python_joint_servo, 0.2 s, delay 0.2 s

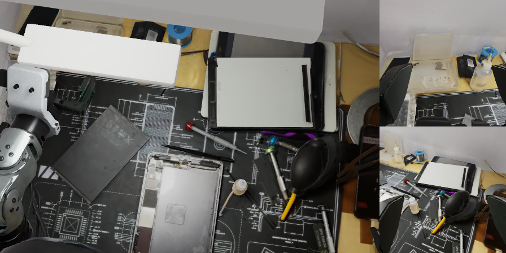R joints 48 -43 -43 -29 59 -1 47, 177 -264 193, 86 44 -25, 45 -89 -3, 82. L joints -32 11 14 -43 -12 78 -2, 356 162 166, 95 -9 -31, -8 -100 2, 82. Camera 121 -73 819, 27 5 -96, 19 -98 0
right.servo_j([0.842, -0.750, -0.750, -0.504, 1.038, -0.011, 0.826])
right.gripper.move(0.082)
left.servo_j([-0.553, 0.196, 0.242, -0.758, -0.217, 1.356, -0.037])
left.gripper.move(0.082)

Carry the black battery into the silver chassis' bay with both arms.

right.servo_j([0.792, -0.849, -0.710, -0.588, 1.081, 0.081, 0.647])
right.gripper.move(0.041)
left.servo_j([-0.535, 0.224, 0.246, -0.664, -0.216, 1.261, -0.076])
left.gripper.move(0.042)
